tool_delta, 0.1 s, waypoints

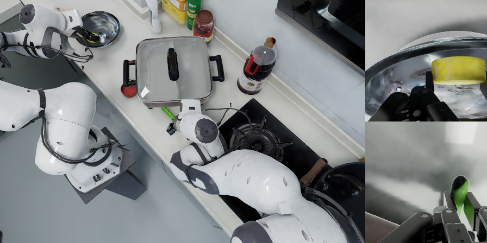R -28 948 379, -28 86 44, -73 11 -68, 16. L -419 931 796, 30 84 45, -84 0 54, 52. Camera 979, 0 93 36, 100 0 0

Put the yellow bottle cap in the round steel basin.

R508500495501500501484 L500500501500500500515
